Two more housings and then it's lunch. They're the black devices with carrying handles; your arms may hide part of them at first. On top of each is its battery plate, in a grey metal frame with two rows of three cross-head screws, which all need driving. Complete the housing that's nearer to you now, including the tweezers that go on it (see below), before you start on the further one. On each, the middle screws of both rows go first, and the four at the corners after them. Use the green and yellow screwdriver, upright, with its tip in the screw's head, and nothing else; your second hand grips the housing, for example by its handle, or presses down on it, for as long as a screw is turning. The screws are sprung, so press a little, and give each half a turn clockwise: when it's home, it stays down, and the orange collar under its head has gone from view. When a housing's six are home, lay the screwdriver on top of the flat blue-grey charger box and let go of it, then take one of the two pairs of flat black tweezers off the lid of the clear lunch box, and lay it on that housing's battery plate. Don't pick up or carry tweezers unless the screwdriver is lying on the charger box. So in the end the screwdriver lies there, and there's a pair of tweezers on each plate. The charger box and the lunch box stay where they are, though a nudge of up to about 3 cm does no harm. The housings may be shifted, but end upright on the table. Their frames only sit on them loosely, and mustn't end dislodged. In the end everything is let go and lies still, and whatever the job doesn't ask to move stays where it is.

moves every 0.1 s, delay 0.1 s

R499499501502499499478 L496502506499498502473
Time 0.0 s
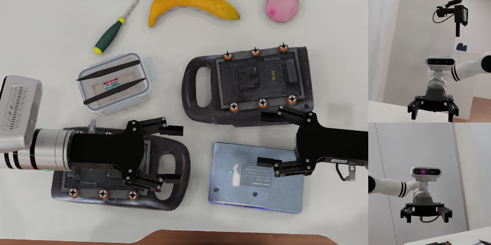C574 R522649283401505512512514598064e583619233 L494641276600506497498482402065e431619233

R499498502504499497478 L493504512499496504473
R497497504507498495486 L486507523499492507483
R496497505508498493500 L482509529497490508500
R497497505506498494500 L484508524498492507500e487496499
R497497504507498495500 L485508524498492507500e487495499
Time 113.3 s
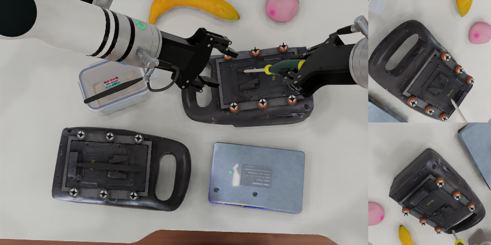C574 R533639305464589528436498423020e608572256 L506653311563577514556443560050e417586262

R508488493492499487490 L477521502514505512500
R508488493492499487490 L478520502515505511500e490505490
R506491494492500487490 L478521502514506511500e491507489
R503494495492500487490 L478522500514506512500
R501499496491500487490 L483521500514505512500
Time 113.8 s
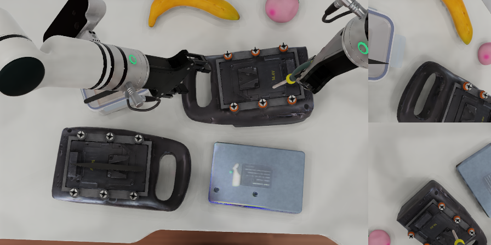C574 R537636302484598515436501423020e596563267 L496663311549582527572443540050e414588258

R500502497491500487490 L486520501514506512500
R498503497492499489490 L492520501514507511500
R497503498493499490490 L497520500514506511500
R499502498495499493490 L501519498513506511500
R498501497497499496490 L500518497511506510500
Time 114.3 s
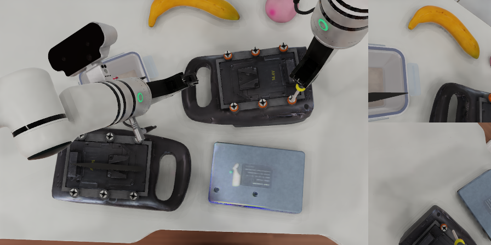C574 R537637302503600502436503423020e581559274 L492673311536582545586453517050e414595254

R501501498 L499513498508504507500
L499511498506502506500
L499510499506502506500e507508498
L499509499505502505500e505505499
L498507501504502504500
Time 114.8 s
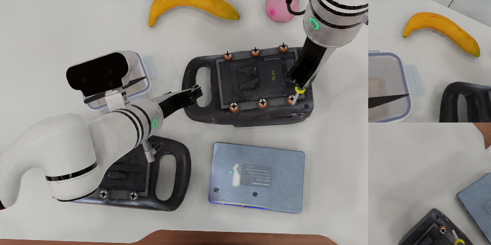C574 R537637302504600501436503423020e578559274 L492678311531579553592460506050e418601251

L498507500503501504500
L497506499502500503500
L498505500502501502500
L496507500503501503500
L498506500503501503500
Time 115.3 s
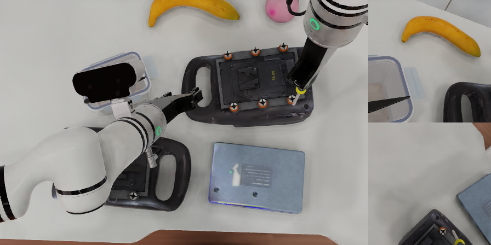C574 R537637302505600500436503423020e578559274 L492681311528577557594465501050e420604249

L500504499
L498502500
L497502500
L497502500
L497502500
L497502501
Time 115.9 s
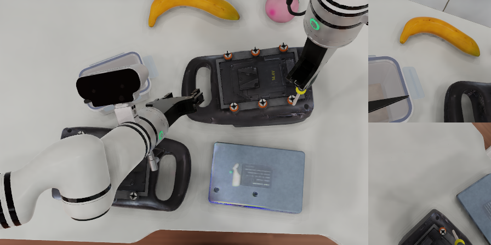C574 R537637302505600500436503423020e578559274 L492681311528577558594465501050e420605249

L498501500
hold
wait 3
R500500500499477500490 L501504503
R500500500499454500490 L503508506
R500500501499450500490 L508511510
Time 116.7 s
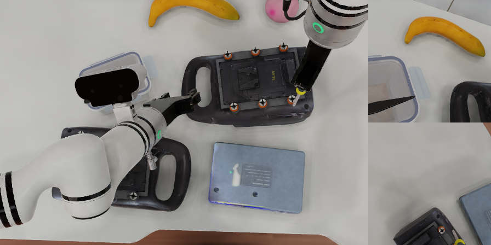C574 R537637301504600500468502405020e578559274 L491684312526577558594467502050e422605249

R499500501499450500490 L511513512
R499500501499450500490 L510514511
R499500500499450500490 L511513510
R499500500499450501490 L510509508
R499500500499450501490e503507500 L508505505
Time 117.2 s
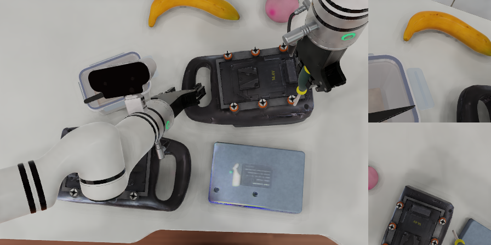C574 R537637301503600501562499422020e579559274 L493691317526577558594467502050e426607250

R499499501499450500490e502508500 L506502503500501499460
R499500499499450500490 L505499501500501499460
R499500500498450501490 L502499501500500500464
R499500500498450501490 L500500501500500500467
R498500501499451500490 L501500501500500500467
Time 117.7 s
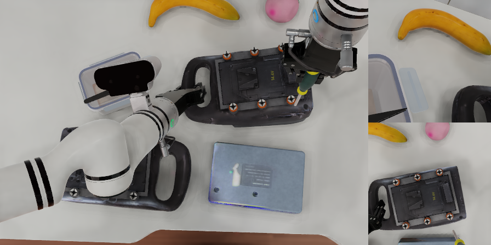C574 R538637301501600500600499509020e580561274 L495691318527577557594466501034e428607251

R499500500499450500490 L501500501500500500467
R498499500499449501490 L502500500
R498499500499450501490 L504500499
R499499501499451500490 L507500498
R499499501499451500490e496505501 L511500496
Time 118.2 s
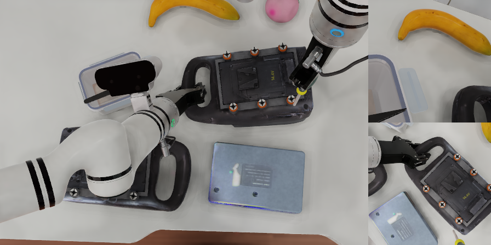C574 R538637302501600499547500588020e580561274 L495691318526577558594467502034e429608251

R498500500499450500490e495506501 L515500494
R499501500498450500490 L518499493
R499500500498453500490 L519499493e509499505
R499499500499460500490 L517499494e508498506
R498500500499470500490 L515498496
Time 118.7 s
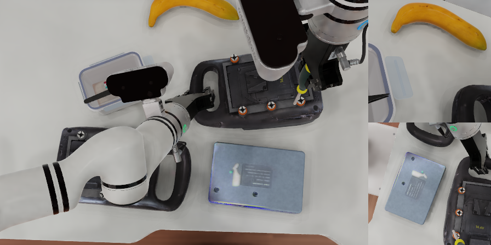C574 R538637302503600498454503589020e578562274 L500692315526578558594467502034e432609252

R499500500500474500490 L512498497
R498500500500474501490 L512499497
R499500500499474500490 L512499497
R500500500499476500490 L511499496
R498499500499464500490 L510498496
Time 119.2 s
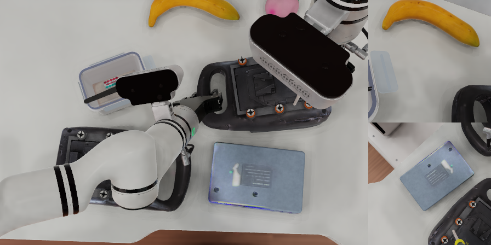C574 R538637302503600497420504560020e578561274 L503692314526577558594467502034e435609252

R498499500499452500490 L510498497
R498499500499450501490 L510499497e503497505
R499500500499450501490e500505500 L509499498e502496506
R499500501500473500490e499505500 L506498499
R499501500500495500490 L505498499
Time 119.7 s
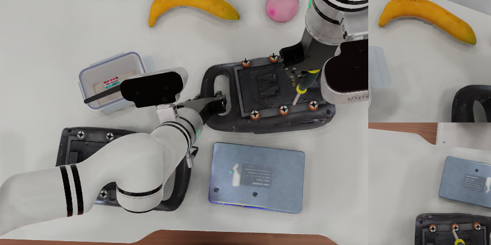C574 R538637302505600499401504484020e577562275 L504692314526578558594467502034e436608253

L505498499
L505498499
L505499500
L504499500
L504499500
L503499500
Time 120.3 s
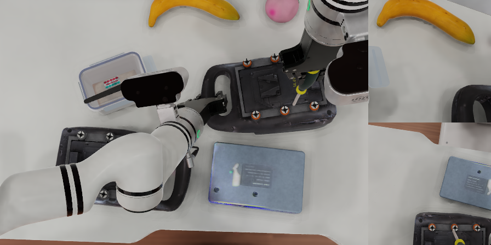C574 R537637302504600499402504483020e577562275 L505692314526577558594467502034e436608254

L502499500
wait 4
R497505500500496499490
R494511500500491499490
R493514500500487499490
R495513501500485499490
R497510501500489499490
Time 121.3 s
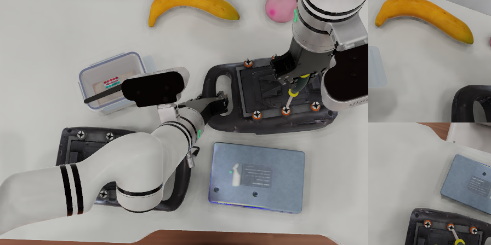C574 R535642302505600500406505465020e575564275 L505692314527577557594466501034e436608254

R499506500500491499490
R501504500500491499490
R501505500500495499490
R501506500
R501506499
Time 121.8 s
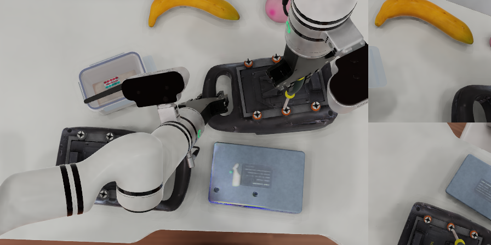C574 R534645302506600501411506455020e574566275 L505691314527577557594466501034e436608254

R502506500
R502507500500505500490
R502507500500510500490
R502506500500507500490
R502505498500526500490
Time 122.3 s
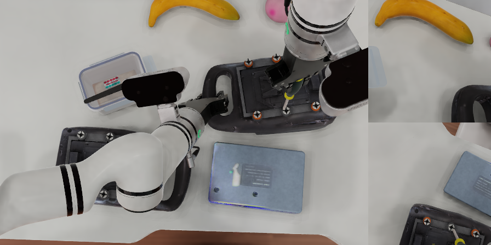C574 R534646303506600501405506470020e574567275 L505691314527577557594466501034e436608254

R502505497501548500490
R502505496501553500490
R501505496501553500490
R500505496501553500490
R500505496501552501490
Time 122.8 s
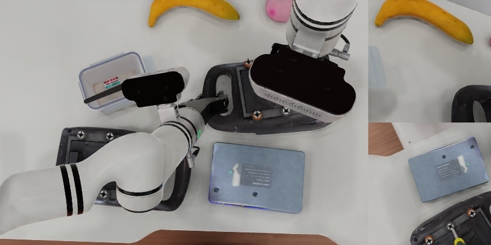C574 R535646303506600500419505558020e574569275 L505691314527577557594466501034e436608254

R500505496501553501490e501513498
R500505497502553500490e500513498
R501505498502552500490
R503504499502553500490
R504504499502553500490
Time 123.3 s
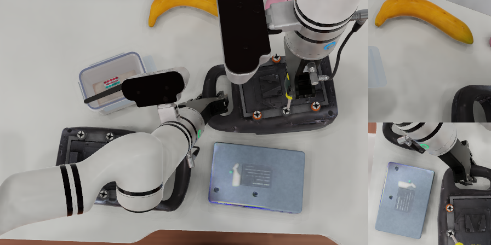C574 R534646303503600500510500600020e574573274 L505691314527577557594466501034e436608254

R503504498502553500490
R503504498501553499490
R503504497501552499490
R502504496501553500490
R502504495501552500490
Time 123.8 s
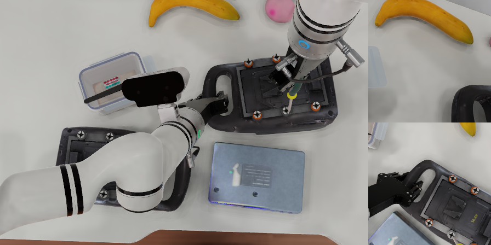C574 R534647304503600503591496541019e574576273 L505691314527577557594466501034e436608254

R501504495500528500490
R500501497499504500490
R500501497
R500501497
R500501497
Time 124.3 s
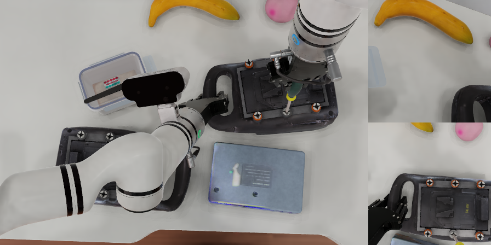C574 R535647303504600502598496518019e574577273 L505691313527577557594466501034e436608254

R500501497
R500501497
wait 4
R499491499
R499482499
R499474502
R500471504
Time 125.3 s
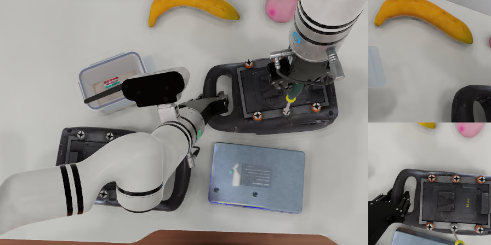C574 R534642301503600500598497519019e573575274 L505691313527577557594466501034e436608254

R500482504
R501494504
R501498503
R501498503
R501498503
R501498503
R501499503
R501499502
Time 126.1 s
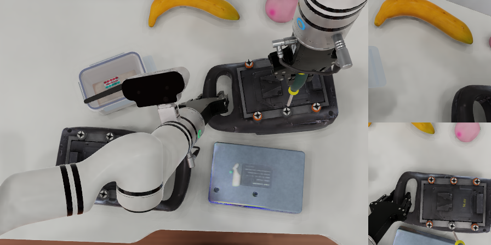C574 R534637302504600501598496518019e573572274 L505691313527577557594466501034e436608254

hold
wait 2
R499502506501497500490
R499503511501494500490
R498506520501489500490
R497508526501485500490
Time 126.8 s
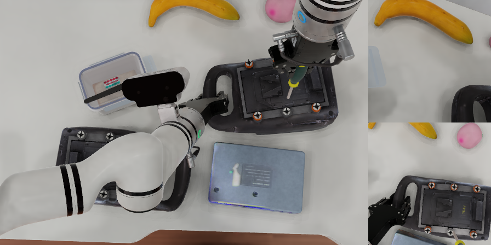C574 R534639308503600503595496531019e570570275 L505691313527577557594466501034e436608254

R497508529501484500490
R497508529501484500490
R496508526501485500490
R496507523501484500490
R497506517502484500490
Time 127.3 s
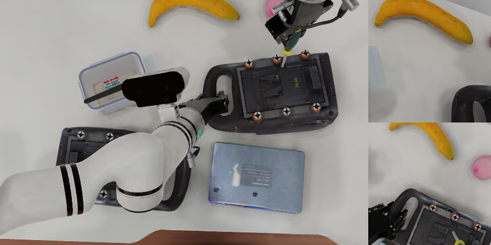C574 R533642321502600505582496557019e564568275 L505691313527577557594466501034e436608254

R498505510502485500490
R499505504501488500490
R500505501500492500490
R500506499500496500490
R500507499
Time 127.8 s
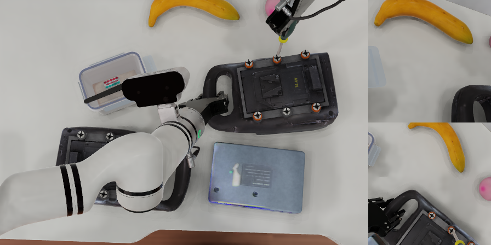C574 R533644324500600508570494571019e562567275 L505691313527577557594466501034e436608254

R501507500
R501507500
R502508499499505500490
R502509499499510501490
R501505500501530502490
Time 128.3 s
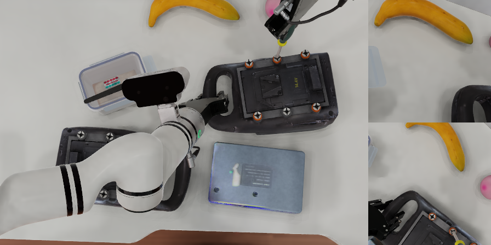C574 R533647325500600507575495566019e562569275 L505691313527577557594466501034e436608254

R500503500501549503490
R500502499501552504490
R500502499501552504490
R500502499501552504490
R500502499501552504490
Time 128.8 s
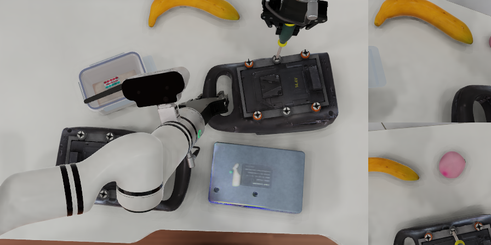C574 R533647325501600510596501471019e563571275 L505691313527577557594466501034e436608254

R500502499501552504490
R500502499501552504490
R499502498501552504490
R499501499501552504490
R499501499501552504490
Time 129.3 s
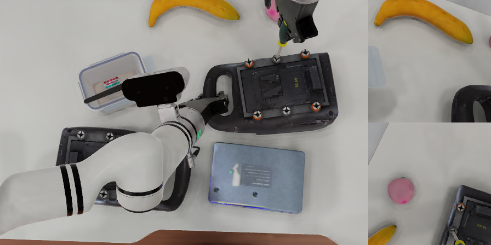C574 R533647325504599510523509403019e561572275 L505691313527577557594466501034e436608254

R499501499501552504490
R499502499501552504490
R499502499501552503490
R499501500501552503490
R499501500502553504490
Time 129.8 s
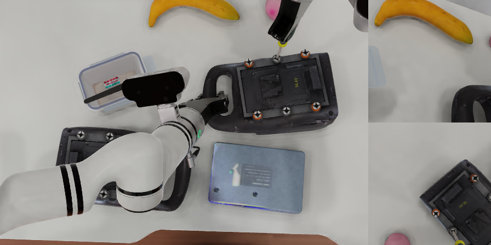C574 R533648324505600507428509432019e557571275 L505691313527577557594466501034e436608254

R499492499501529502490
R499483499500504500490
R499476499
R499474498
R499483499
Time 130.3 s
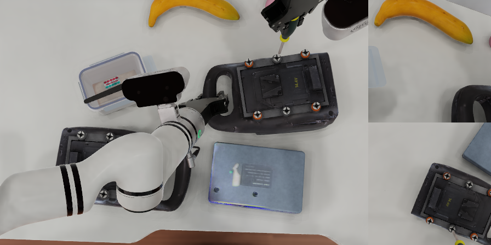C574 R533639323506600507413508452019e556568275 L505691313527577557594466501034e436608254

R499495500
hold
hold
R503502500500496500490
R507503501499493500490
R515505503499489499490
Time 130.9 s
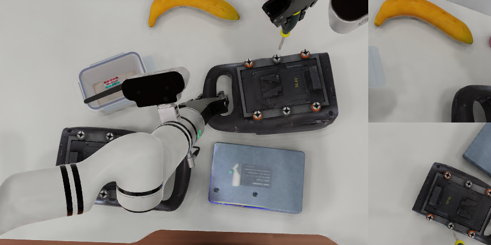C574 R534638324505600507416508447019e558567275 L505691313527577557594466501034e436608254

R518506504499486498490
R519508504499485498490
R519508504499484499490
R517506504499484499490
R514505503499485499490
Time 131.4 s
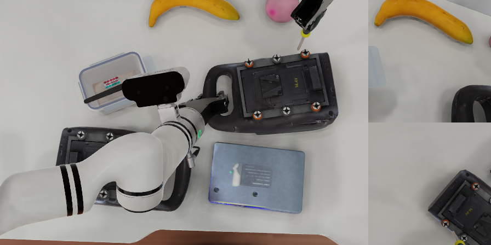C574 R543641326506600507436509424019e563569275 L505691313527577557594466501034e436608254

R507505502499485499490
R504505501499485498490
R501504500499488499490
R500503500500491499490
R501504500500496499490
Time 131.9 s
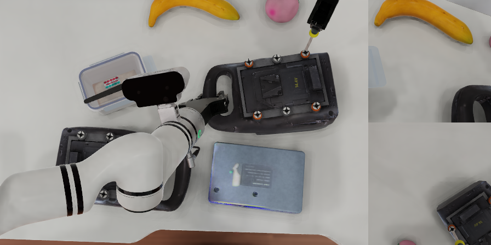C574 R545643326506600507457509410019e564570275 L505691313527577557594466501034e436608254

R501506500
R501507500
R501507500
R502508499500505500490
R502508499500510501490
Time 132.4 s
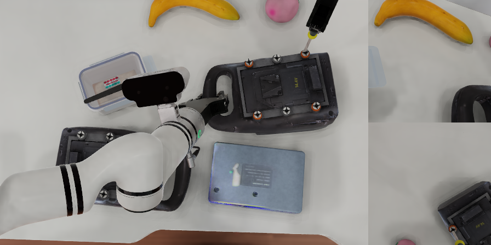C574 R545645326506600507454509412019e564571275 L505691313527577557594466501034e436608254

R501505499501530502490
R500503500502549503490
R500502500502553503490
R500501500502552503490
R500501500502552504490
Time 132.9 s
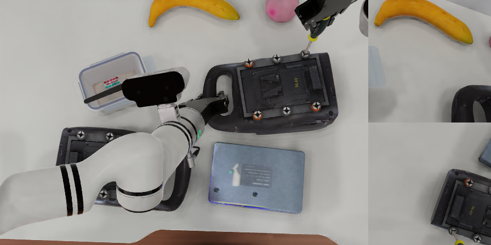C574 R545646326506600505403507476019e562571275 L505691313527577557594466501034e436608254

R500501500502553504490
R500502500501553503490
R500502500501552503490
R500501500502552503490
R501502499502552503490
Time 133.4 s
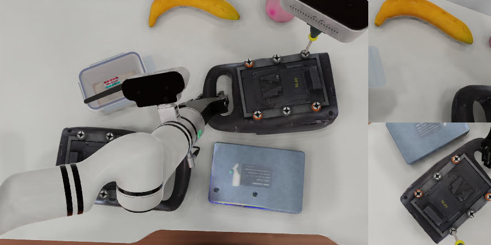C574 R545646326504600504430500572019e561571275 L505691313527577557594466501034e436608254

R501502499502553504490
R501502500502553504490
R500502500501552503490
R500502499501552503490
R500501499502552503490
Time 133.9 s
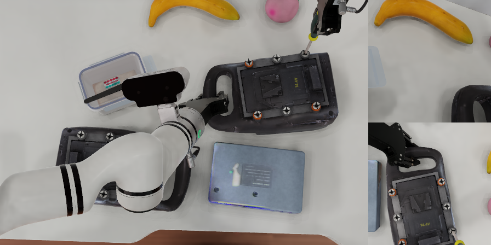C574 R545646327501600505528494596019e563573275 L505691313527577557594466501034e436608254

R501502499502552503490
R500493499501528502490
R500484498500505500490
R499476499
R498473499
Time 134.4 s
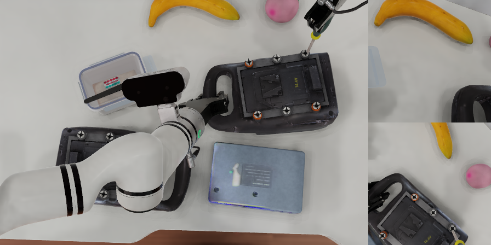C574 R545641326502600506567494574019e564574275 L505691313527577557594466501034e436608254

R499483500500476499490
R499494501499452498490
R500500500499471498490
R500500501500495499490
hold
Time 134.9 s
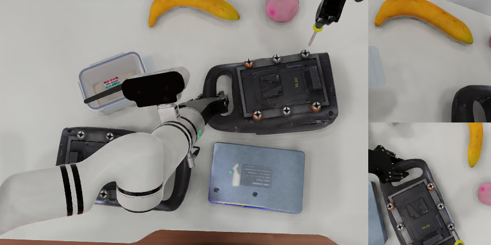C574 R545636326501600506531494595019e564570275 L505691313527577557594466501034e436608254

hold
hold
hold
R501502494499497500490
R502503488499494500490
R504506479498489499490
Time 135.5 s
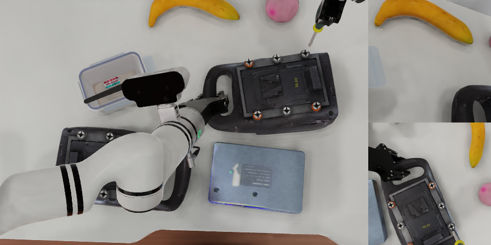C574 R545637323502600505524494597019e566573274 L505691313527577557594466501034e436608254

R505508472497485499490
R505510468497483499490
R506510468497483499490
R505509471497484499490
R504507474497484499490e519506495
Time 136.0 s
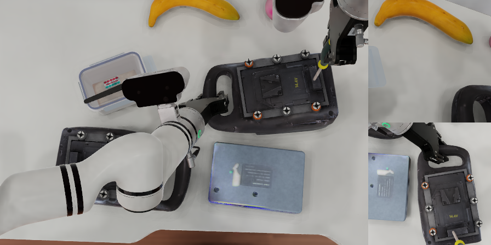C574 R547640309502600502497498600019e573581272 L505691313527577557594466501034e436608254

R503506481497483499490e518498498
R504504490498484500490
R502503496498488500490
R501503498499492500490
R501504500500497500490
